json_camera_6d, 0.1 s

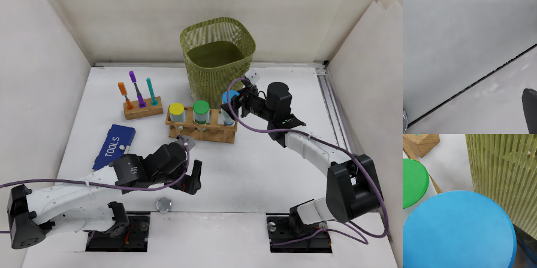R 96 -119 894, -75 -46 48, 65 -65 39, 64. L -46 147 833, 51 5 86, 83 22 -51, 86. Camera 940, -1 -50 -87
{"right": {"position": [0.096, -0.119, 0.894], "rotation": [-0.132, -0.600, -0.789, 0.651, -0.653, 0.387], "gripper": 0.064}, "left": {"position": [-0.046, 0.147, 0.833], "rotation": [0.209, -0.975, -0.073, 0.833, 0.216, -0.509], "gripper": 0.086}}

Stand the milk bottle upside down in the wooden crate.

{"right": {"position": [0.091, -0.102, 0.926], "rotation": [-0.145, -0.584, -0.799, 0.632, -0.675, 0.379], "gripper": 0.047}, "left": {"position": [-0.079, 0.179, 0.850], "rotation": [0.530, -0.848, 0.014, 0.764, 0.470, -0.442], "gripper": 0.086}}
